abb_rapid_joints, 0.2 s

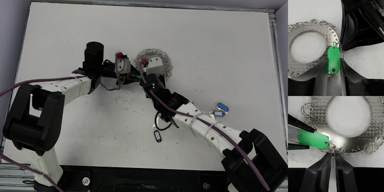R joints 44 115 68 0 20 19, 381 -8 33, 71 20 -68, 27 -96 0, 6. L joints -15 126 67 23 72 33, 402 41 51, 0 -98 -20, -100 -1 1, 21. Camera 158 17 767, 22 0 -97, 4 -100 1
T_ROB_R: MoveAbsJ [43.6,114.6,67.7,-0.4,20.0,19.3], vmax, fine, tool0;
T_ROB_R: g_MoveTo 6.4;
T_ROB_L: MoveAbsJ [-15.2,126.0,67.1,22.8,71.5,32.9], vmax, fine, tool0;
T_ROB_L: g_MoveTo 21.0;

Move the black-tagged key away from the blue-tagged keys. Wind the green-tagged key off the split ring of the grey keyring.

T_ROB_R: MoveAbsJ [43.7,114.2,66.2,2.1,20.7,18.8], vmax, fine, tool0;
T_ROB_R: g_MoveTo 0.0;
T_ROB_L: MoveAbsJ [-14.3,125.4,65.7,21.7,72.3,34.6], vmax, fine, tool0;
T_ROB_L: g_MoveTo 0.0;
